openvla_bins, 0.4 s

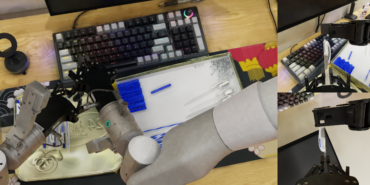R -113 -63 928, -45 -72 53, -87 21 -45, 4. L -137 -1 1000, 55 -60 58, 82 52 -25, 8. Camera 1075, 0 -33 -94

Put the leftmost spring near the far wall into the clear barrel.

127 133 134 127 128 128 5 128 129 128 128 128 128 0
